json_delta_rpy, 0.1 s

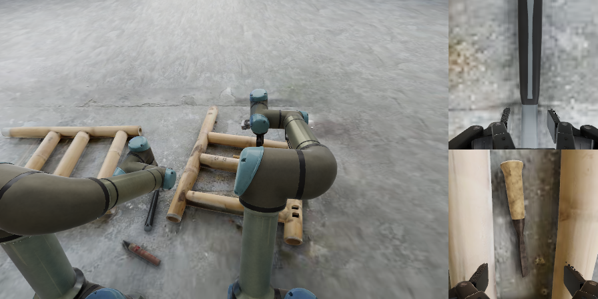R 697 -249 112, -3 -14 -99, 98 -20 0, 88. L 519 276 18, -1 0 -100, 1 100 0, 48. Camera -55 -69 935, 67 1 -75, 0 -100 -1

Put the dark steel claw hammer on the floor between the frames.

{"left": {"position": {"x": -0.1, "y": 0.0, "z": 6.4}, "grip": 1.00}}
